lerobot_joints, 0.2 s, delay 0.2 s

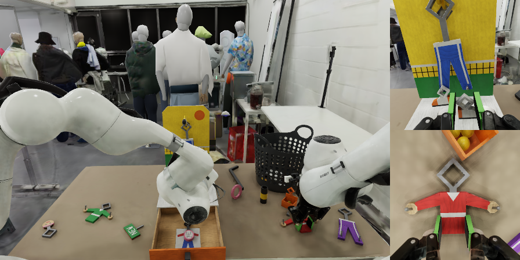R joints 21 -26 -18 -168 -17 150 11, 356 -370 15, 15 2 -99, 15 -99 0, 38. L joints -6 24 -46 -126 128 103 -138, 567 7 150, 100 6 -2, 6 -100 -1, 26. Camera -309 -14 611, 94 1 -34, 1 -100 -2
{"right_j1.pos": 21.2, "right_j2.pos": -26.4, "right_j3.pos": -18.0, "right_j4.pos": -168.2, "right_j5.pos": -17.4, "right_j6.pos": 149.8, "right_j7.pos": 10.6, "right_grip.pos": 46, "left_j1.pos": -6.0, "left_j2.pos": 23.6, "left_j3.pos": -46.5, "left_j4.pos": -125.8, "left_j5.pos": 128.4, "left_j6.pos": 102.7, "left_j7.pos": -137.7, "left_grip.pos": 32}

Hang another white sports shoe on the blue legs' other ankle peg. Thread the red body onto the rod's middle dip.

{"right_j1.pos": 21.2, "right_j2.pos": -26.4, "right_j3.pos": -18.0, "right_j4.pos": -168.2, "right_j5.pos": -17.4, "right_j6.pos": 149.8, "right_j7.pos": 10.6, "right_grip.pos": 0, "left_j1.pos": -8.3, "left_j2.pos": 24.4, "left_j3.pos": -43.3, "left_j4.pos": -125.1, "left_j5.pos": 132.0, "left_j6.pos": 102.1, "left_j7.pos": -139.9, "left_grip.pos": 0}
